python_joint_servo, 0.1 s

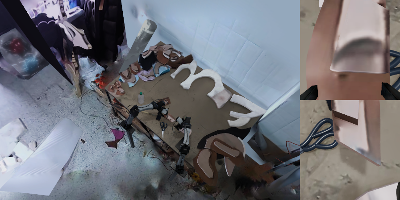R joints 29 117 113 -62 -34 -51, 369 -85 197, 2 65 -76, 100 -4 -1, 98. L joints -28 110 93 -43 29 46, 381 105 156, 16 -64 -75, -98 -16 -7, 59. Camera -509 -392 2525, 35 29 -89, 64 -77 0
right.servo_j([0.509, 2.044, 1.981, -1.085, -0.597, -0.888])
right.gripper.move(0.098)
left.servo_j([-0.485, 1.928, 1.626, -0.744, 0.513, 0.806])
left.gripper.move(0.059)

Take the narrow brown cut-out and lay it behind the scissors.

left.servo_j([-0.501, 1.924, 1.614, -0.769, 0.544, 0.815])
left.gripper.move(0.054)
